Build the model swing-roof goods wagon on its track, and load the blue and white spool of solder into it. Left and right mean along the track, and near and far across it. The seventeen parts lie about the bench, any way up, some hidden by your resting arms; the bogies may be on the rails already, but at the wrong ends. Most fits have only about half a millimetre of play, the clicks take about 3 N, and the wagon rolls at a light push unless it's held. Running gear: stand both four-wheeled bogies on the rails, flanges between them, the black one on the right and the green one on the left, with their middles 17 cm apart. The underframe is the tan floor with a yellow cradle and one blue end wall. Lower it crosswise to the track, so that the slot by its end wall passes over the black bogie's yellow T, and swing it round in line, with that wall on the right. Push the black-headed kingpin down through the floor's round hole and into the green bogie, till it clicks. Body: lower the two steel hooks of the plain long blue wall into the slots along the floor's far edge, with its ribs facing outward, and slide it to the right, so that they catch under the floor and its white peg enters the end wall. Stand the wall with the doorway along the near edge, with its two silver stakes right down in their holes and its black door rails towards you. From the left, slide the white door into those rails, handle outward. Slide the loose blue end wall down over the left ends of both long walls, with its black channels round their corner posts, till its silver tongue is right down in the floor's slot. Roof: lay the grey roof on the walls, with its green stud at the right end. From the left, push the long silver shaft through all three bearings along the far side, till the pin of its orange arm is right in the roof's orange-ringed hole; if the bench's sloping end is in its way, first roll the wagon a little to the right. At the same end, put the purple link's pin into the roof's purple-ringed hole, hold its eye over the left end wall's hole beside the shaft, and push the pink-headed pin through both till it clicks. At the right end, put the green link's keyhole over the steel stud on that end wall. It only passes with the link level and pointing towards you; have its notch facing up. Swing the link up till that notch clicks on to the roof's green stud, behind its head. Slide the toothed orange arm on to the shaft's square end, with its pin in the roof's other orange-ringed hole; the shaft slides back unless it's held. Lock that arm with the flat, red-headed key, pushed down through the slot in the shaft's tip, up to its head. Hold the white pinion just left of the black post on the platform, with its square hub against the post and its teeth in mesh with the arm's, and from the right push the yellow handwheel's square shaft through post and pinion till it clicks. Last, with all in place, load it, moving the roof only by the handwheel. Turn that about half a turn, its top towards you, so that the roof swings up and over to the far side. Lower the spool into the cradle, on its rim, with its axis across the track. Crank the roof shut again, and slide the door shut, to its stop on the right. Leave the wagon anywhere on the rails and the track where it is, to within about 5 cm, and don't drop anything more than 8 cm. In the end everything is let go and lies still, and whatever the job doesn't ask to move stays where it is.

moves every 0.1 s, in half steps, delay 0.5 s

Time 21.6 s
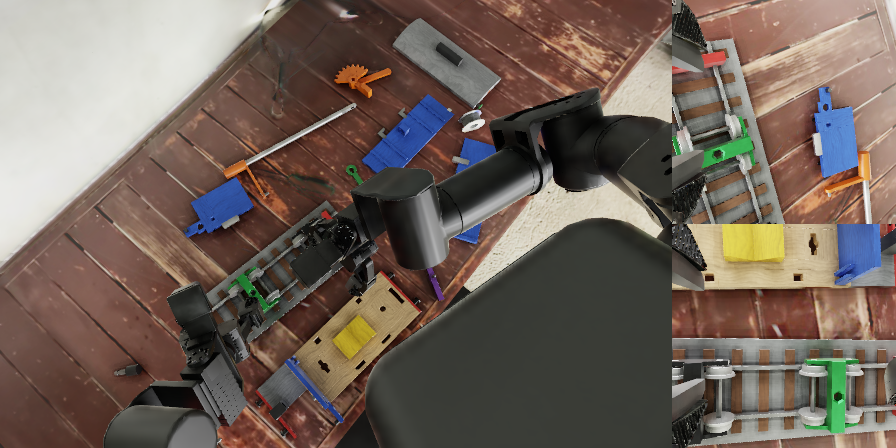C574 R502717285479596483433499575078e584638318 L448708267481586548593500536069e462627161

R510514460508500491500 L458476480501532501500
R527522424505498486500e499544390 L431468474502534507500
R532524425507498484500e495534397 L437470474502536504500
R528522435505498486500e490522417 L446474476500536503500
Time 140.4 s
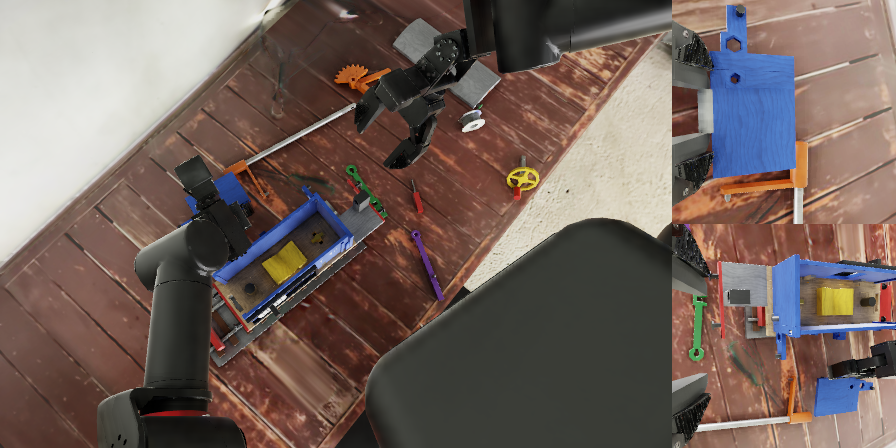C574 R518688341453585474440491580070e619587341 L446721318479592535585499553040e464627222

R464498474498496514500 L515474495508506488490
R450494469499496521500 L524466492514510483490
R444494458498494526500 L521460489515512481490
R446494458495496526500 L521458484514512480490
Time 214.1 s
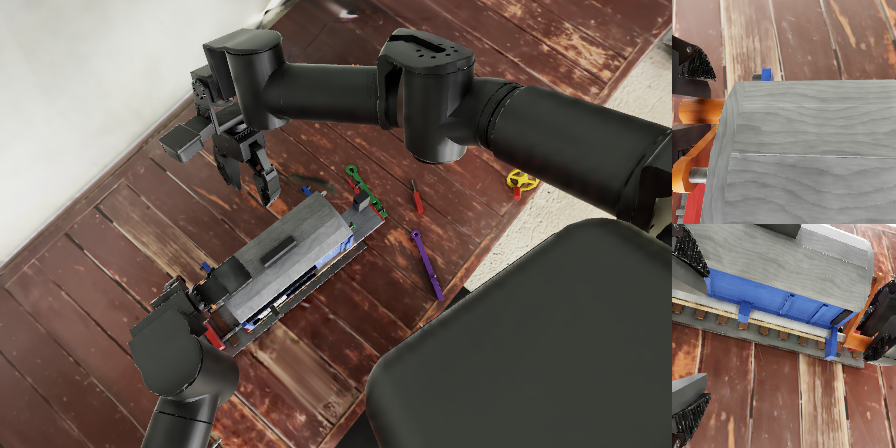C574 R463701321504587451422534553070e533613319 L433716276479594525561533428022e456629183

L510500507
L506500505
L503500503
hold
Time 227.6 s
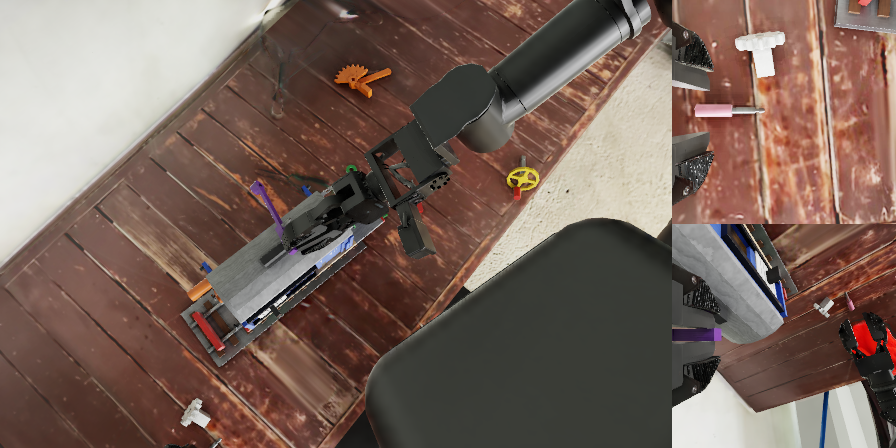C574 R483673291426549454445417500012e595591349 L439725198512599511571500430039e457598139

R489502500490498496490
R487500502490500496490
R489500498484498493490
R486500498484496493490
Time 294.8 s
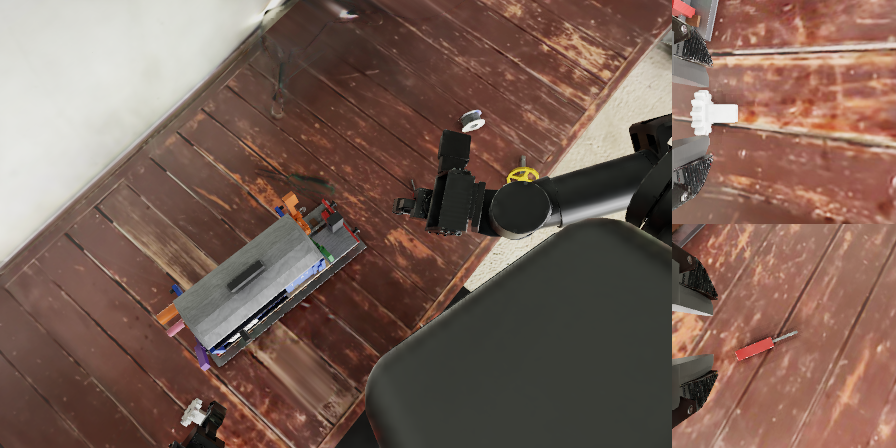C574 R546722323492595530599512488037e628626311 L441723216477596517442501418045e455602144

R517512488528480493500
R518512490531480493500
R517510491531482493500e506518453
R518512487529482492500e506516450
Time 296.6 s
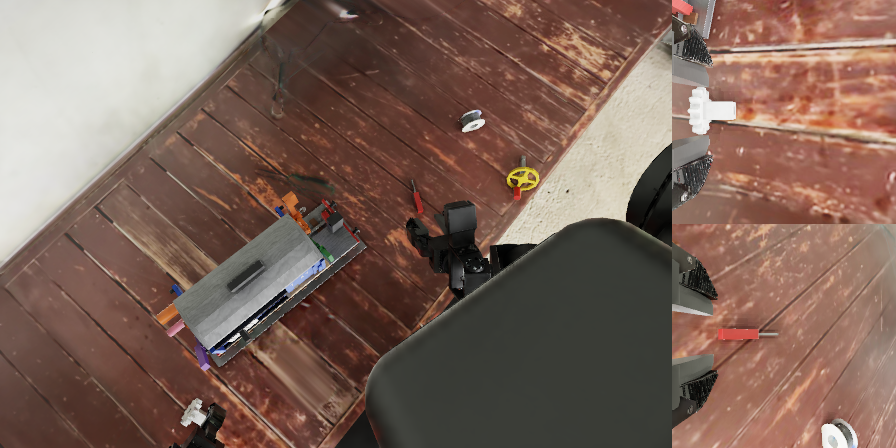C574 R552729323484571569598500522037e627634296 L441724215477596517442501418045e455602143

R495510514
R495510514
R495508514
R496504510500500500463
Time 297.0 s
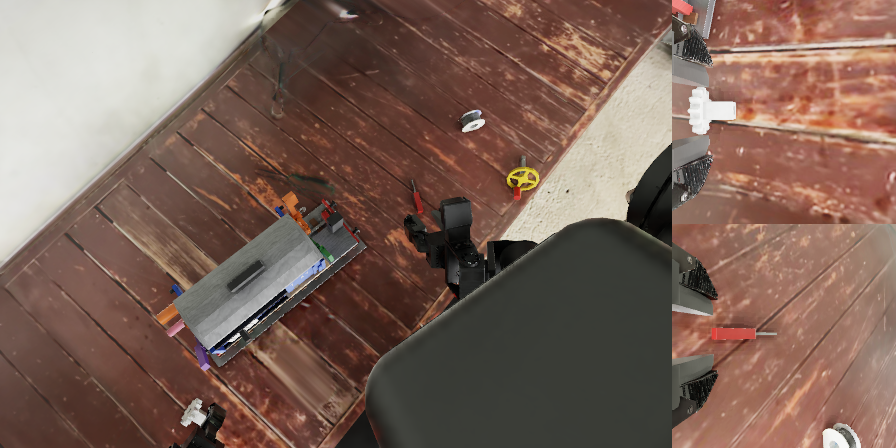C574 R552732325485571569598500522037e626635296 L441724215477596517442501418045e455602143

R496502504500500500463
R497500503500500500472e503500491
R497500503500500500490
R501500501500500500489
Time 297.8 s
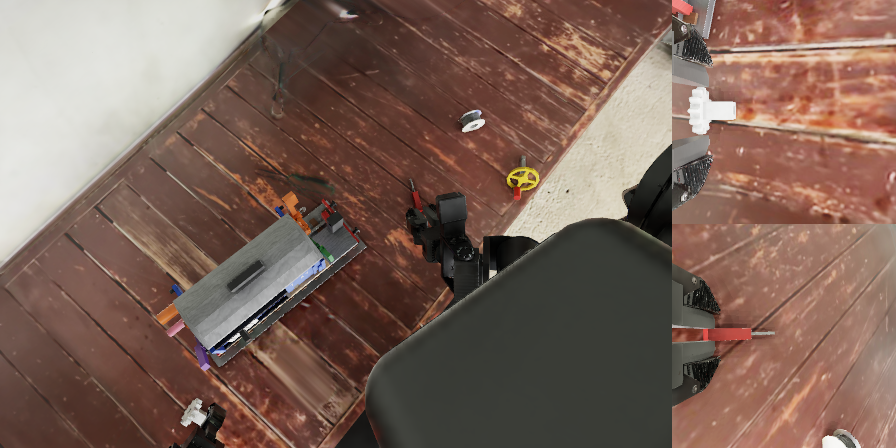C574 R551734328485571569598500522011e625636295 L441724215477596517442501418045e455602143

R494464500497500503490
R489430498494502503490
R457426493485508510490
R430438484472512518490
R419442487470512521490
R418440494470512521490
R420444491470512521490e487508505
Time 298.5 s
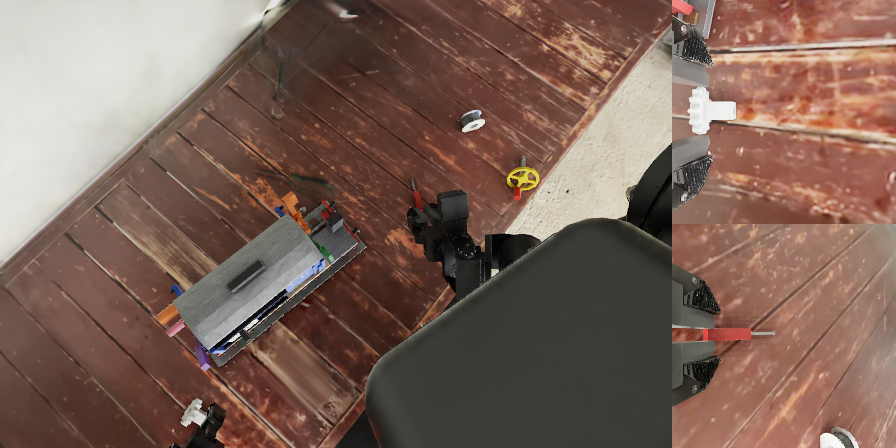C574 R550728328485572568598500521011e626634297 L441724215477596517442501418045e455602143

R422446495471514519490e486512498
R430452492469516518490
R431450495471514519490
R432452496471514519490
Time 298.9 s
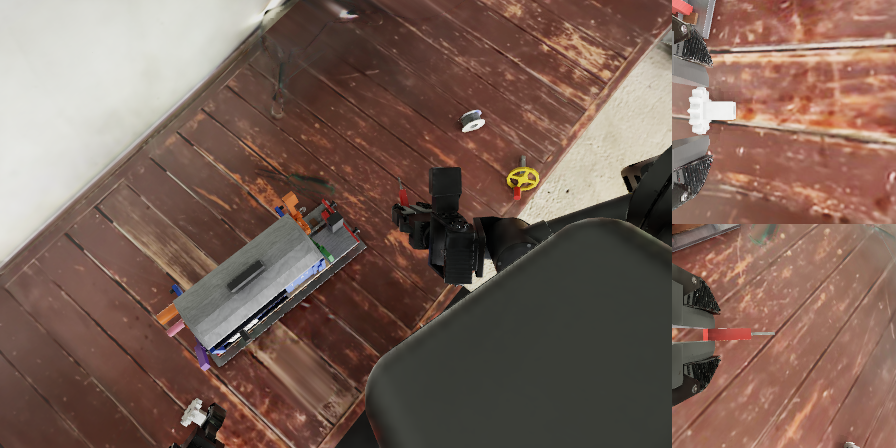C574 R537718324482584551598515510011e626632302 L441724215477596517442501418045e455602143

R435454496471514519490
R439456498471514519490
R442458498471514519490
R448462500471516519490
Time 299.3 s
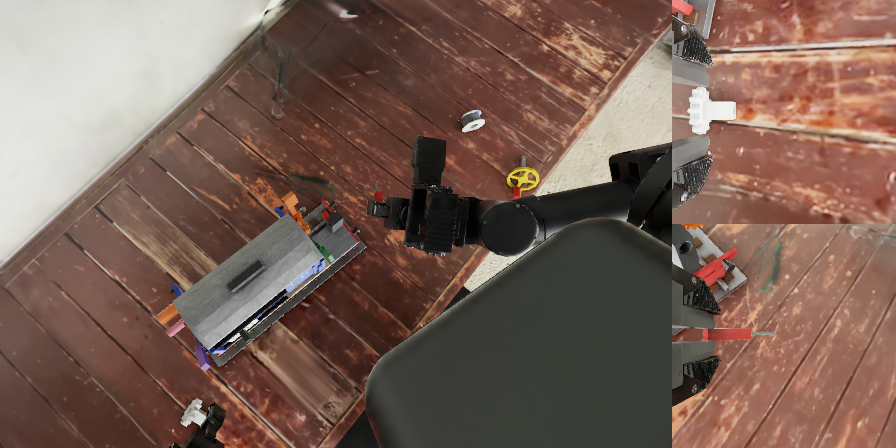C574 R523709321475591532596528495011e623634303 L441724215477596517442501418045e455602143

R450464500471516519490
R455468501469516518490
R458470501469516518490
R463474504471514516490
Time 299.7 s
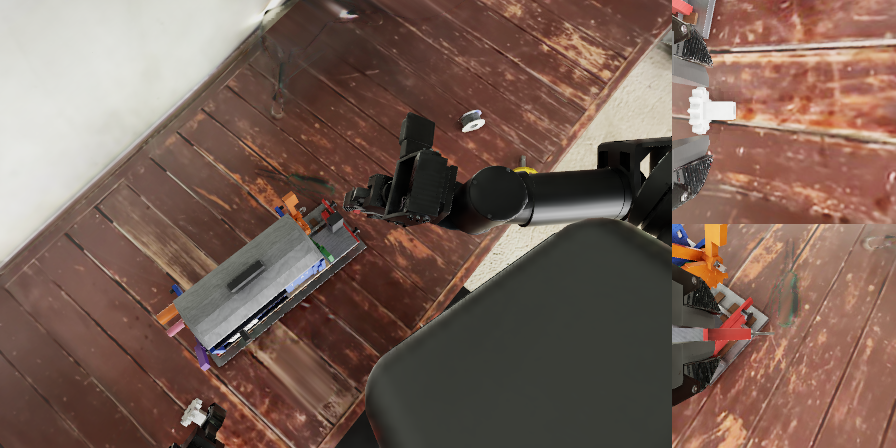C574 R511701318466593513590536478011e619636304 L441724215477596517442501418045e455602143

R468476502471514516490
R470480505469516518490
R475484504469516518490
R483490503469516515490
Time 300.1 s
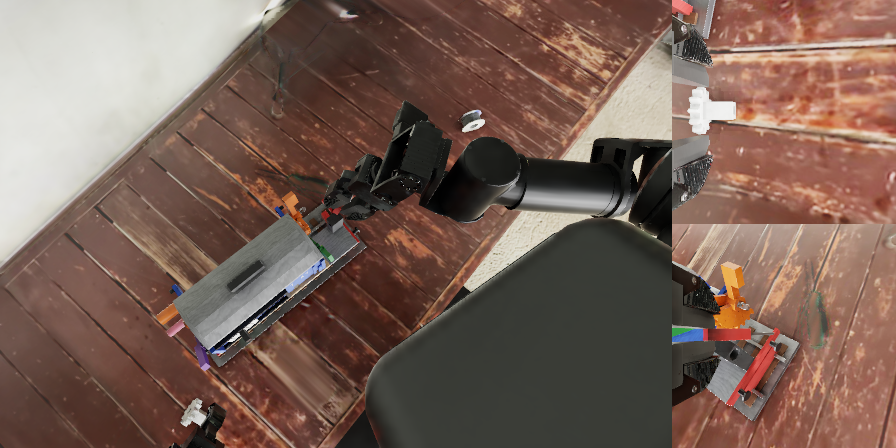C574 R502695316454589496582540459011e616639303 L441724215477596517442501418045e455602143

R484490502469516515490
R484500502472514515490
R484508502478510512490
R494510503486506506490
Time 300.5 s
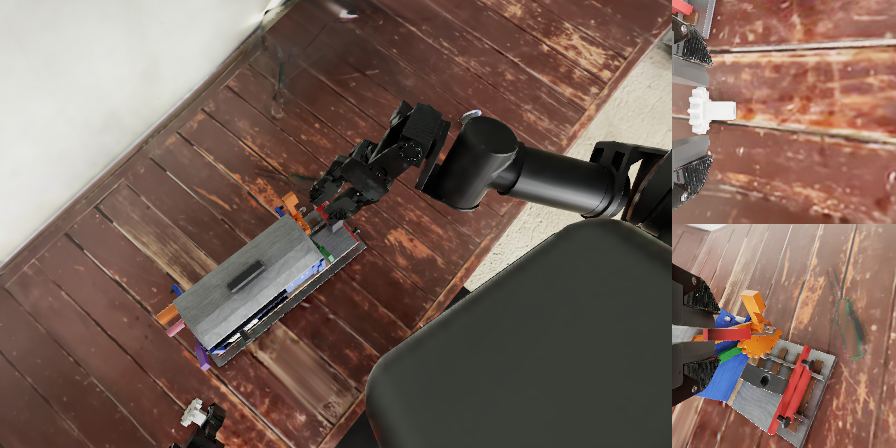C574 R495690315442579481572539442011e614641299 L441724215477596517442501418045e455602143

R497510503494504500490
R494512503
R493514499
R496508499
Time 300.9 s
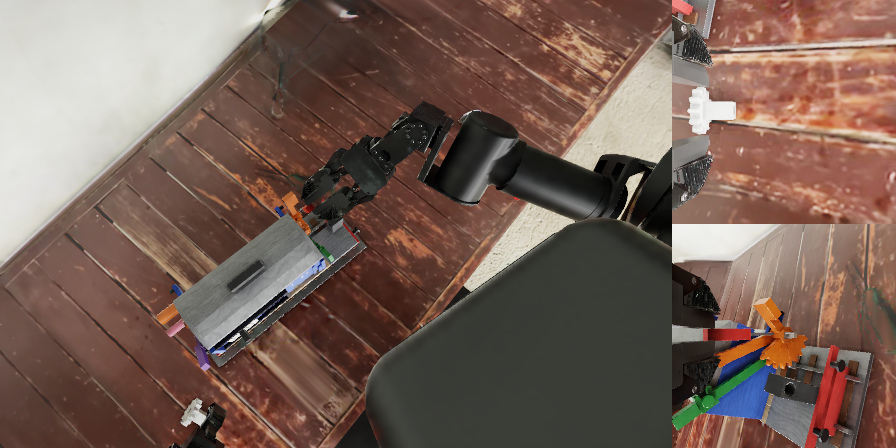C574 R491689314432567471562533429011e613643295 L441724215477596517442501418045e455602143

R497508500
R496508502
R496506502
hold
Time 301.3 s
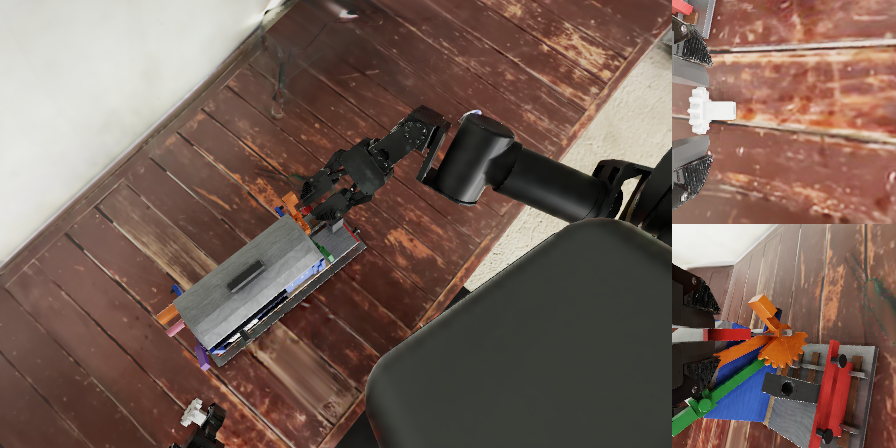C574 R491691314431567471561531427011e612644294 L441724215477596517442501418045e455602143

hold
hold
hold
R499502501503500503490
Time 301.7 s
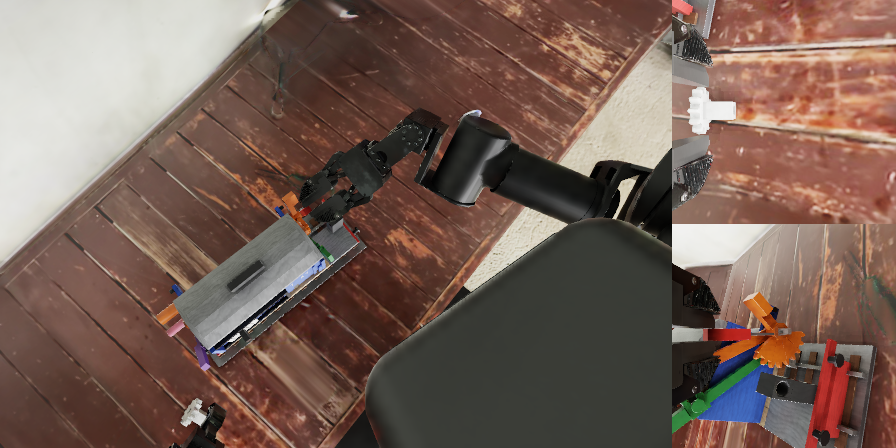C574 R490693314431567471561531427011e611644294 L441724215477596517442501418045e455602143

R500504503
R503512503
R500514506
R499510504
R497504503
R496506502
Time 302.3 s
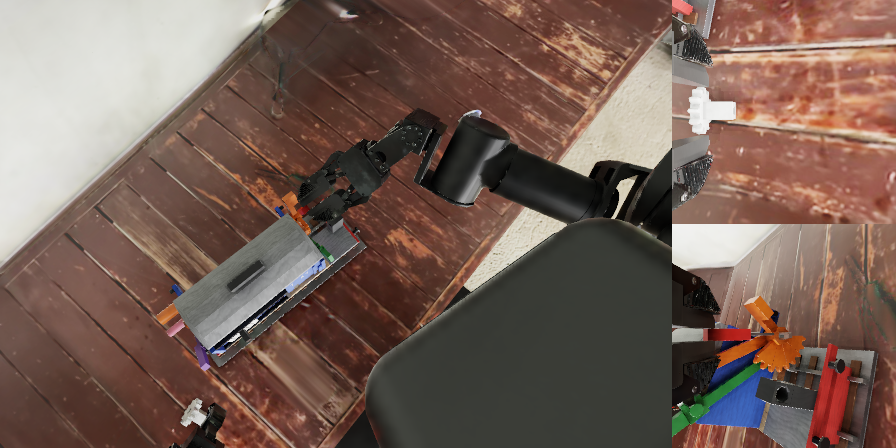C574 R490693314431566471561533428011e611644294 L441724215477596517442501418045e455602143

R496508502
R497508503
R497510503
R497512503
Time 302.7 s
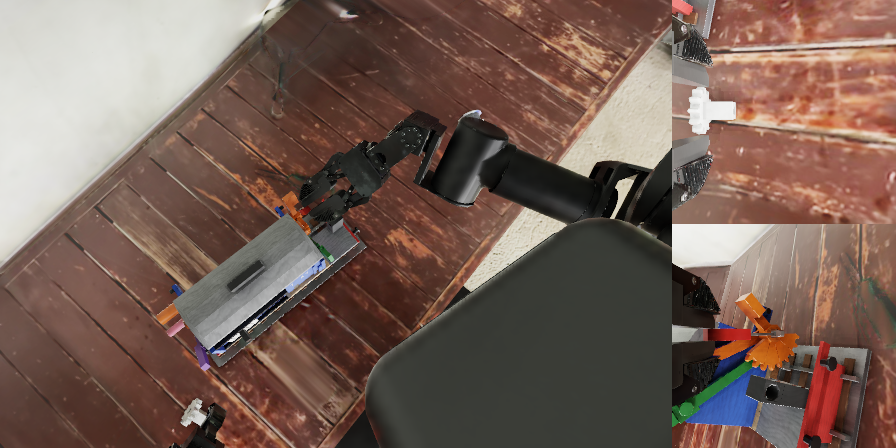C574 R490695315431566471561532428011e611644294 L441724215477596517442501418045e455602143

R494512503
R496510502
R497510503
R497512503
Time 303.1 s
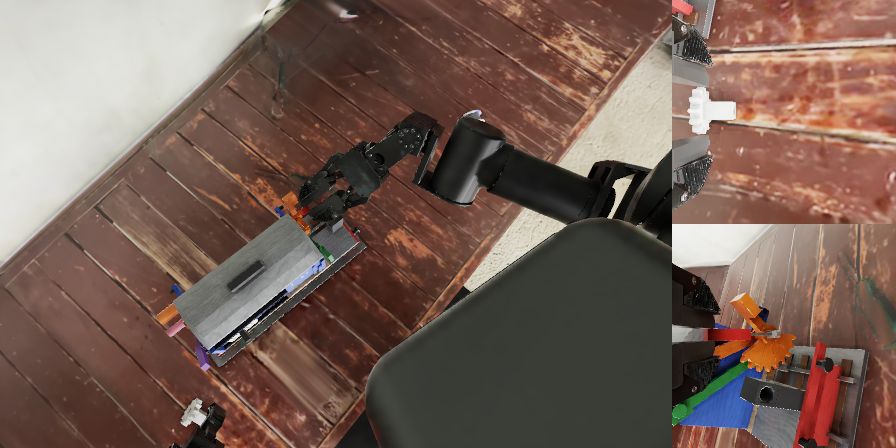C574 R489697316431566472561533428011e610644295 L441724215477596517442501418045e455602143

R496514504
R496510502
R497506503
R497506503
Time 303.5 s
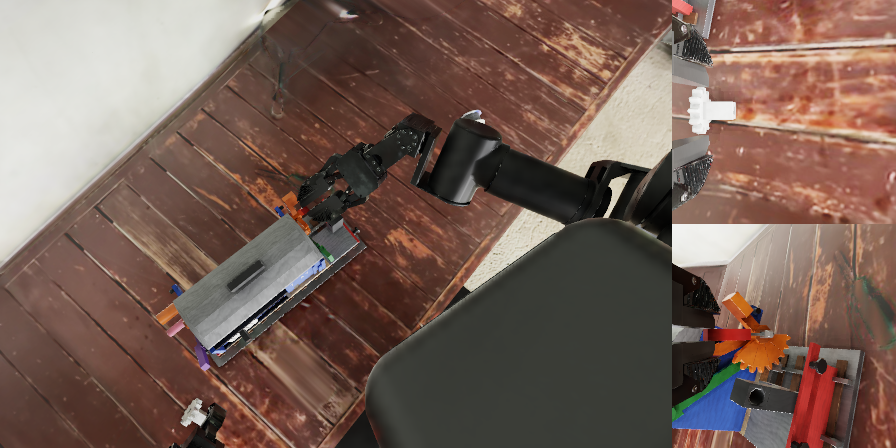C574 R489699316431566471561533428011e609644295 L441724215477596517442501418045e455602143

R497504500
hold
hold
hold
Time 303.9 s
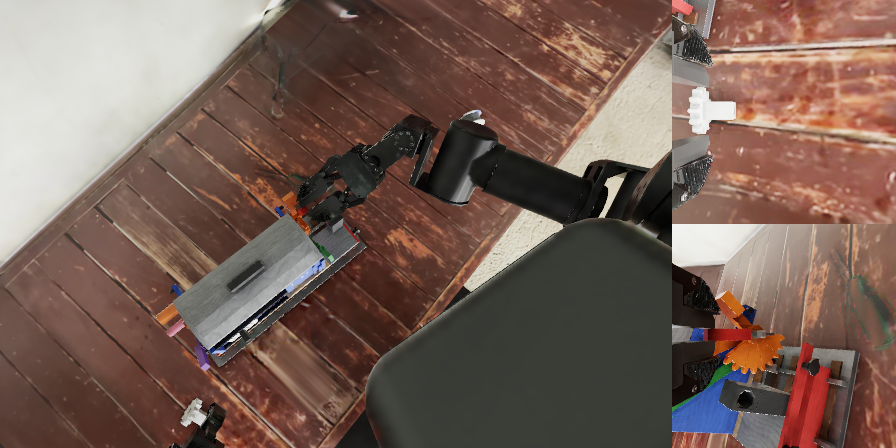C574 R488701317431566471561532428011e608645296 L441724215477596517442501418045e455602143

hold
hold
hold
hold
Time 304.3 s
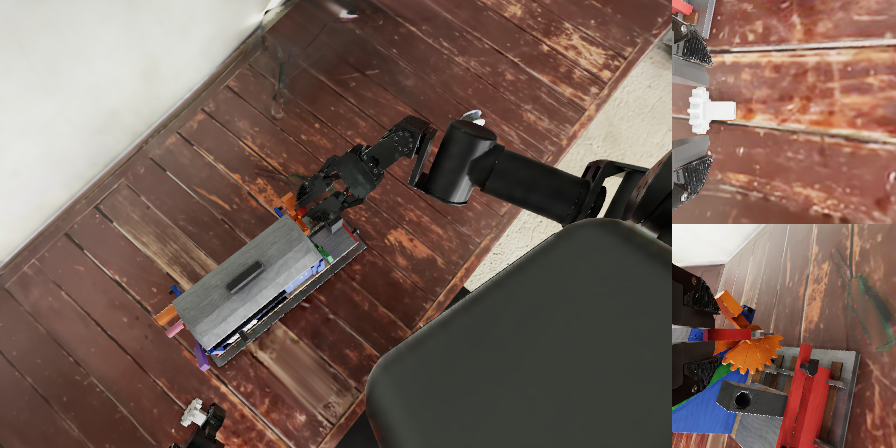C574 R488701317431566471561533428011e608645296 L441724215477596517442501418045e455602143

hold
R501502501501500501519
R501502501501500501519
R503502500500500500516
R500498500500498500508
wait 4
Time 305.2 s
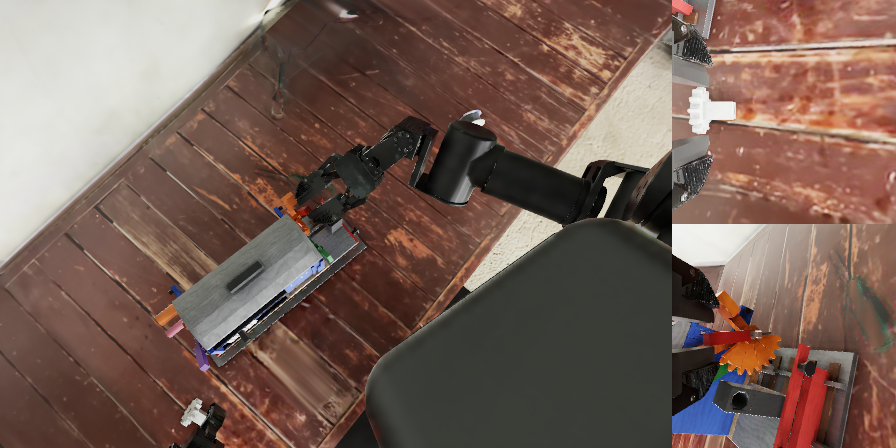C574 R488702317430566472561533428027e608645296 L441724215477596517442501418045e455602143

hold
hold
hold
hold
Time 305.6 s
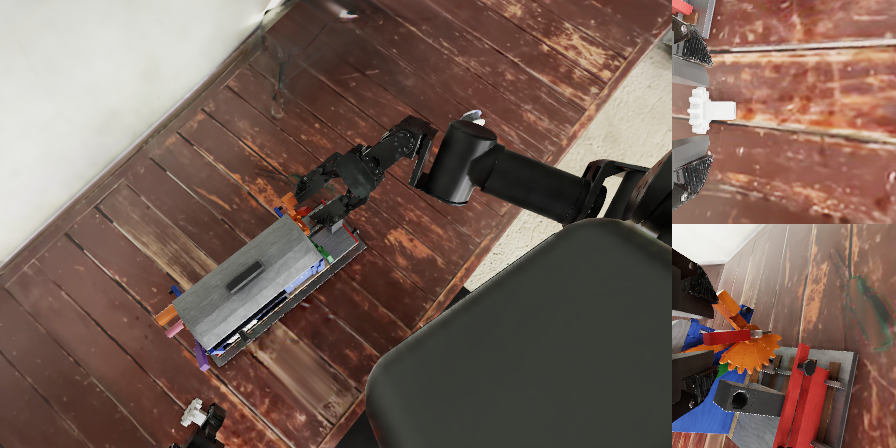C574 R488702317430566471561533428030e609644296 L441724215477596517442501418045e455602143

R519478507
R539454514 L501500501
R534460516
R540484521514500502540
R556498528523498505540
R553504525520498502540
R552512524523498502526
R556516528530496506515
R550518523521496504507
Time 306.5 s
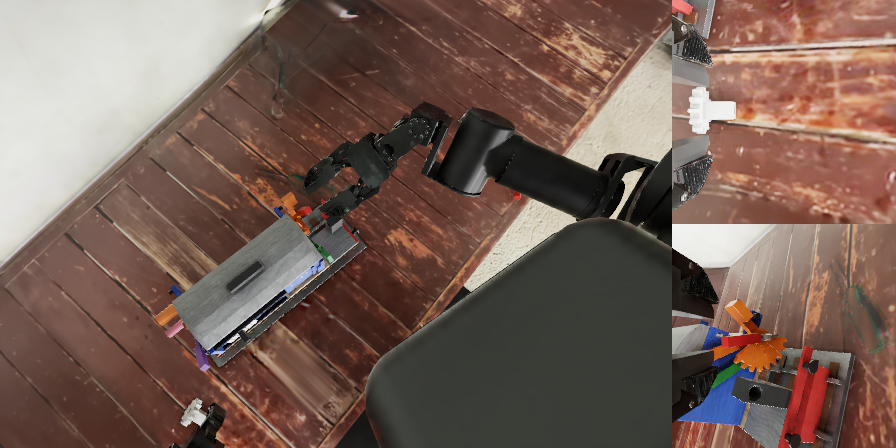C574 R494695320430566474561537430038e615641296 L441724215477596517442501418045e455602143

R552522521521496501500
R559522528528496502500e536476482
R559524522523498499500e532478481
R559522522520500499500
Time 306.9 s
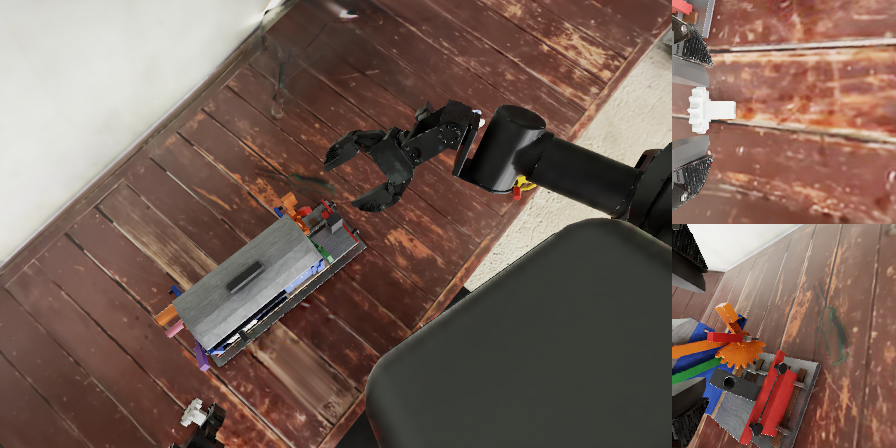C574 R505696326427567485561552440080e624636295 L441724215477596517442501418045e455602143

R563520524524498498500
R573526525524498495500
R546516513514498497500
R548516513511500494500
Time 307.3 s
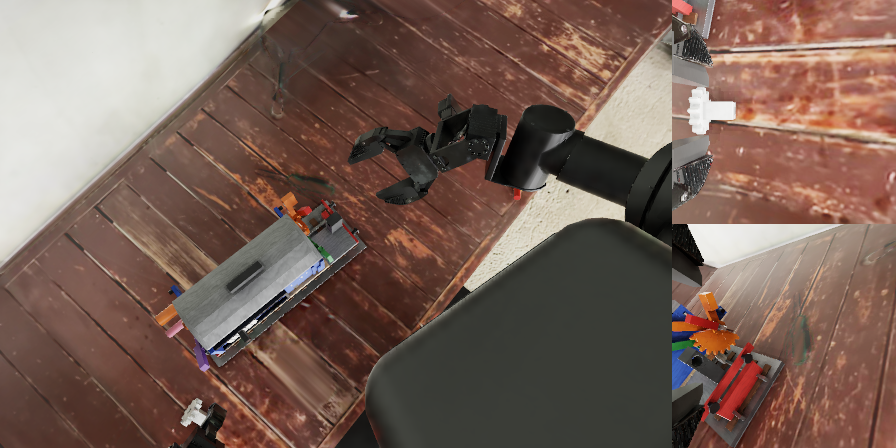C574 R515700331427568494561562451083e632631293 L441724215477596517442501418045e455602143

R559516517517500491500
R574522518519500488500
R548512510513500493500
R550512508510500490500
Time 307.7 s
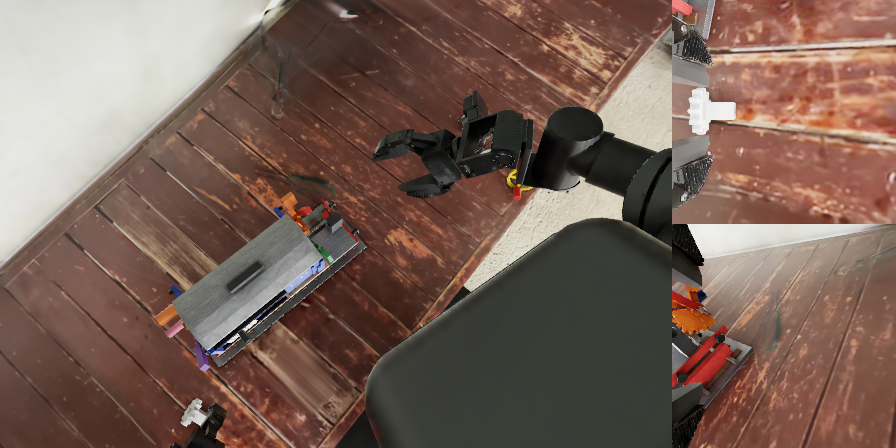C574 R526704336428569503563568462083e638626290 L441724215477596517442501418045e455602143

R558514514514498488500
R573518516515498484500
R550512508508500488500
R548510507507500487500e511488483
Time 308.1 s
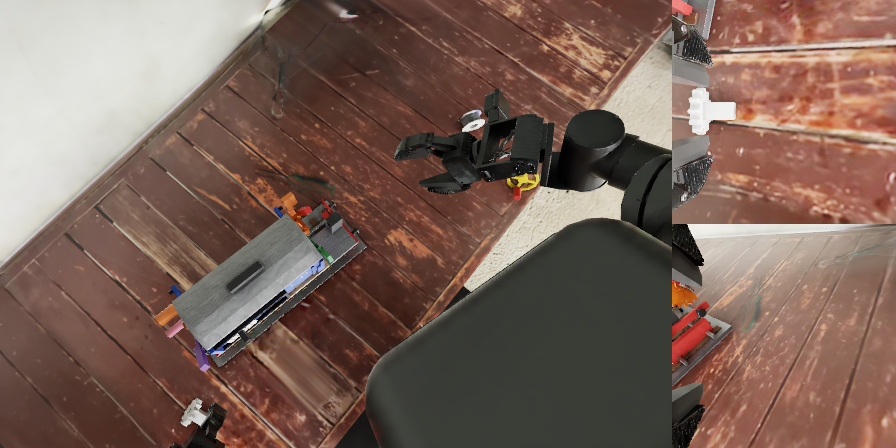C574 R538707339432573511567567470083e642621288 L441724215477596517442501418045e455602143

R561514508509498481500e512484484
R574518509509500478500
R548510504505500486500
R548510504504498481500
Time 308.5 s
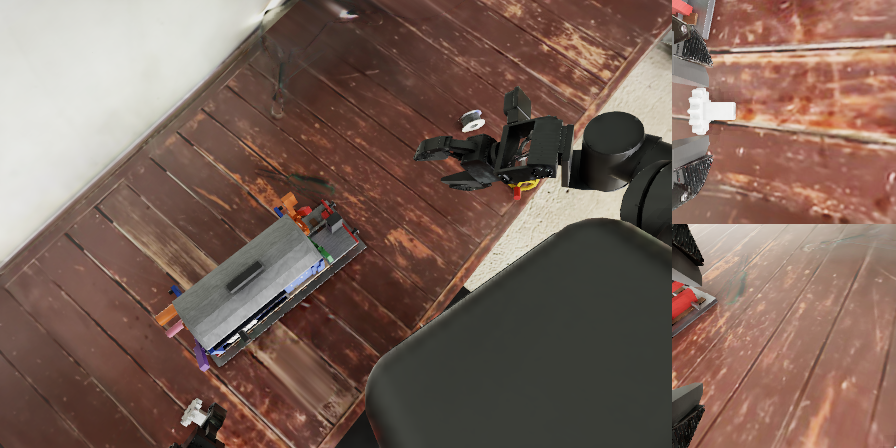C574 R549710341439577517573563476083e645617286 L441724215477596517442501418045e455602143

R562514507505498474500
R564512508505498474500
R564512502502496472500
R569514505500496467500
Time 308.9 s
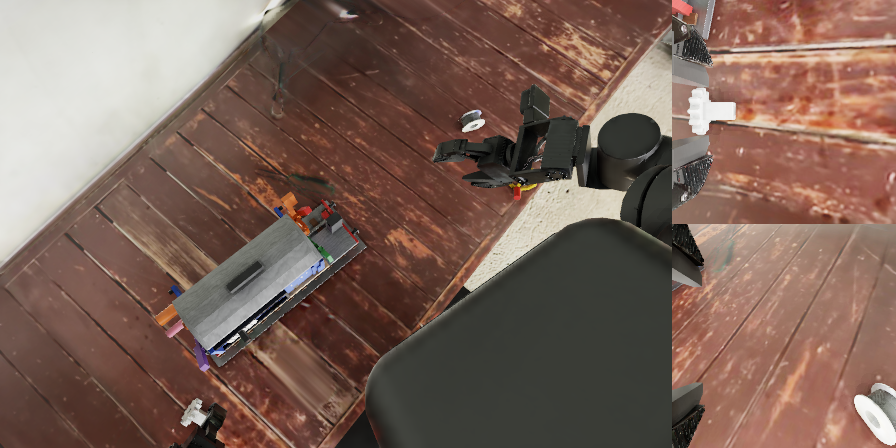C574 R561713343449583520581555480083e648614284 L441724215477596517442501418045e455602143

R547508503499498477500
R542508502499496475500
R555510503496494466500
R555510503493492463500
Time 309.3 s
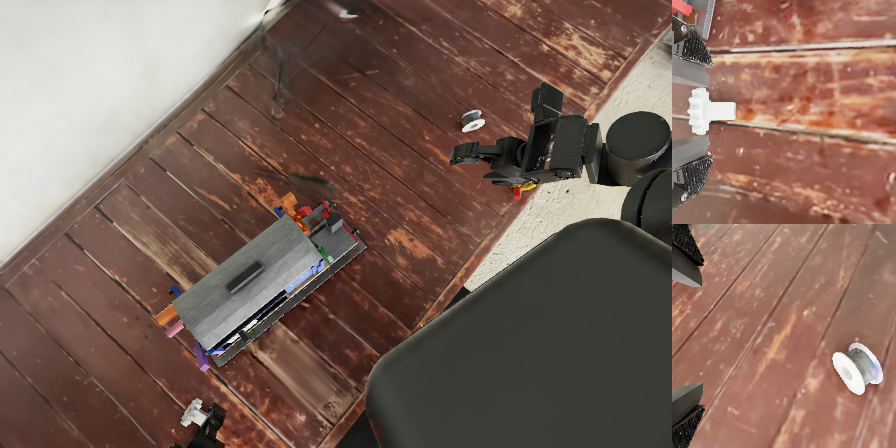C574 R574716344465591521591539483083e649611285 L441724215477596517442501418045e455602143

R551510501493492463500e488506536
R545512499493494466500e485512533
R540510499492494468500
R535508500492494471500
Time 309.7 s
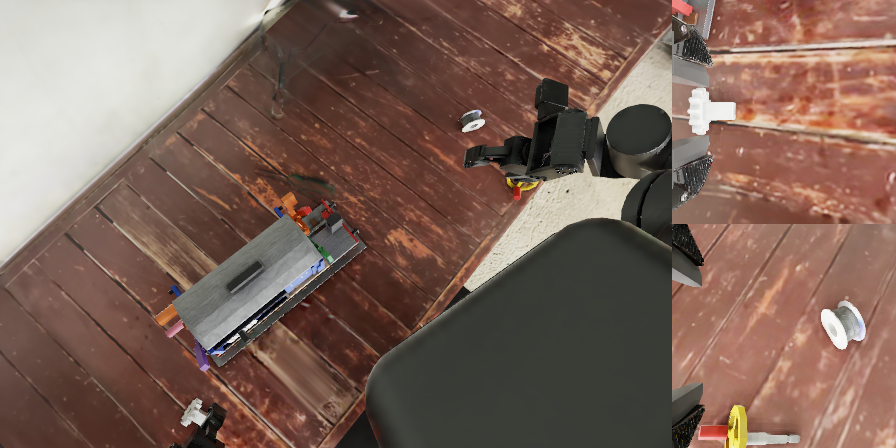C574 R585719345486597519597517485083e649609289 L441724215477596517442501418045e455602143

R530508501494494475500
R520506499495496485500
R514504500497498486500
R518504498497498486500
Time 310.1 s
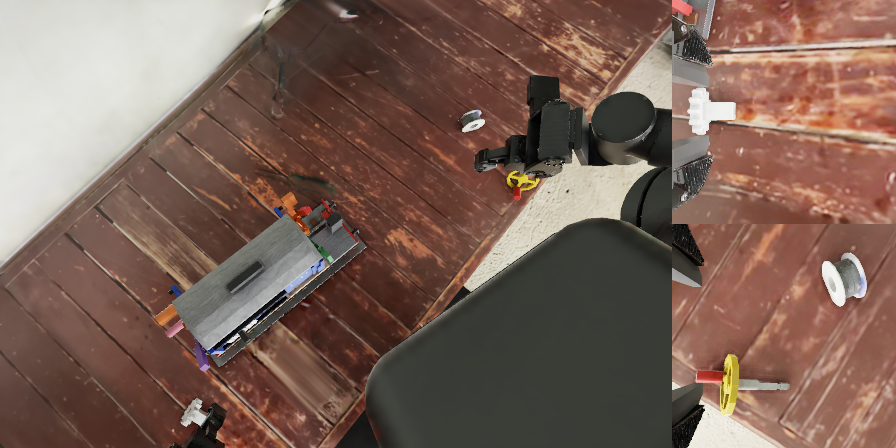C574 R596721344511599513599491489083e647609297 L441724215477596517442501418045e455602143

R514506500497498489500
R511504500498498493500
R508502500498498493500
R513502498497498489500
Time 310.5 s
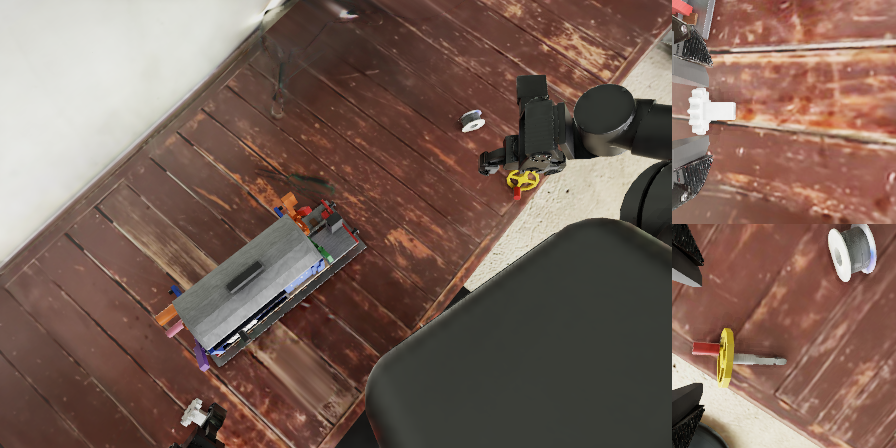C574 R601721345525596510597476493083e644611303 L441724215477596517442501418045e455602143

R514504500497498489500
R511504500497498492500e491492527
R507502498e495488523
hold
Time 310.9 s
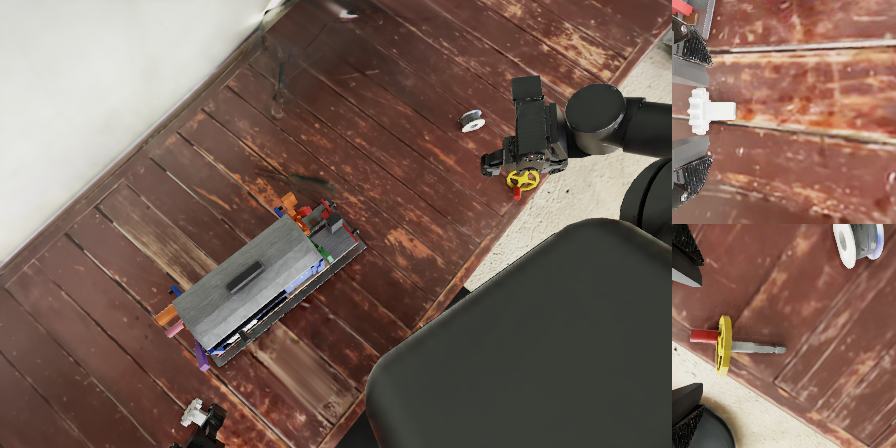C574 R604722345531595509595469495083e643611305 L441724215477596517442501418045e455602143

hold
hold
hold
L496518502500498500500
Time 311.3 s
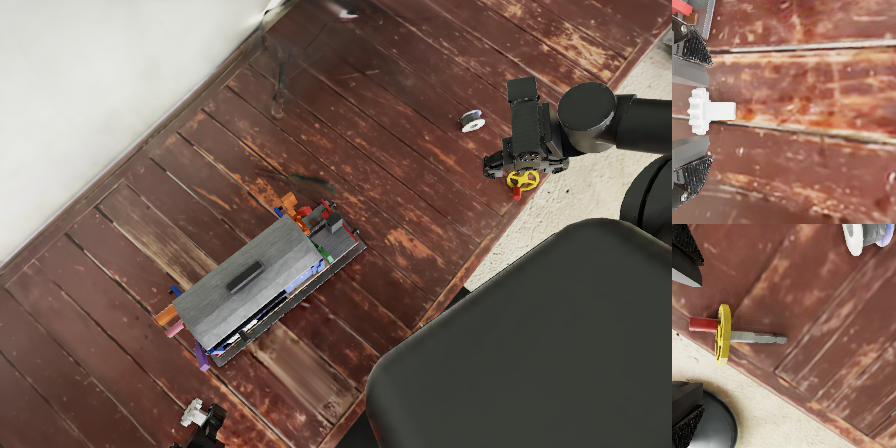C574 R606722345537593508593464496083e641611308 L441724215477596517442501418045e455602143

L493532504
L493534504
L493526502
L494518500
L494516500
L494516500
